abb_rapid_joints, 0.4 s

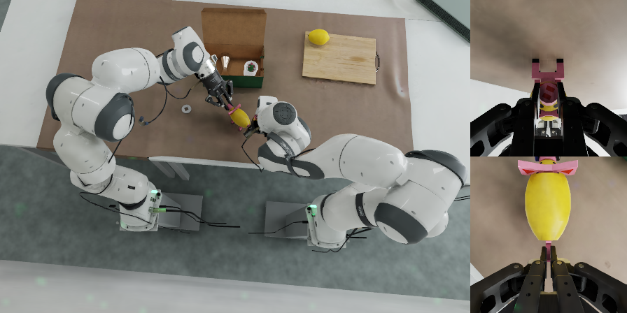R joints 36 -18 16 -159 7 160 0, 283 -51 77, 21 24 -95, 74 -67 0, 7. L joints -15 10 -16 -126 -44 116 -49, 374 52 70, -45 -52 -72, 75 -66 1, 22. Camera -141 -8 1182, 26 1 -97, 8 -100 1
T_ROB_R: MoveAbsJ [36.4,-18.1,16.4,-158.9,7.5,160.4,-0.4], vmax, fine, tool0;
T_ROB_R: g_MoveTo 7.0;
T_ROB_L: MoveAbsJ [-14.7,9.9,-16.0,-125.7,-44.2,115.6,-49.4], vmax, fine, tool0;
T_ROB_L: g_MoveTo 22.1;

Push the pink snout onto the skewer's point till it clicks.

T_ROB_R: MoveAbsJ [36.4,-18.0,16.4,-158.9,7.4,160.6,-0.2], vmax, fine, tool0;
T_ROB_R: g_MoveTo 0.0;
T_ROB_L: MoveAbsJ [-14.3,10.4,-16.4,-125.3,-44.1,115.0,-49.1], vmax, fine, tool0;
T_ROB_L: g_MoveTo 36.4;
